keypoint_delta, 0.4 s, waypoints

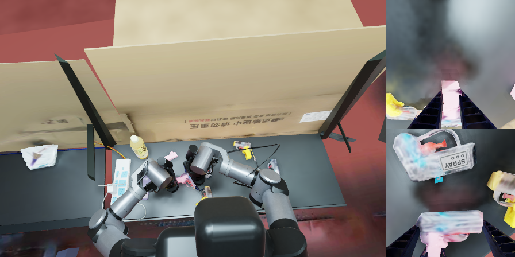R -14 1324 257, -13 99 -8, 51 0 -86, 89. L -90 1324 250, 18 98 5, -37 2 93, 24. Camera 1367, 0 93 37, 100 0 0

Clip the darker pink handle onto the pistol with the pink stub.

R491497496513498463475499532 L509496503519498479500499524
